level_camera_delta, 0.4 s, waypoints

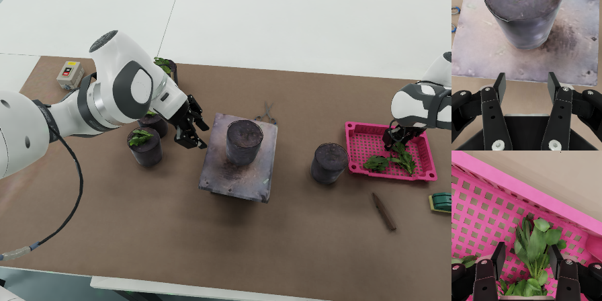R 529 848 573, -1 100 -2, 95 1 31, 52. L -64 692 497, 50 87 -4, -8 0 -100, 55. Camera 864, -1 84 55, 100 1 0

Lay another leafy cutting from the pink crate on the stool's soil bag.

R497499498502501499500 L500500500500500500501
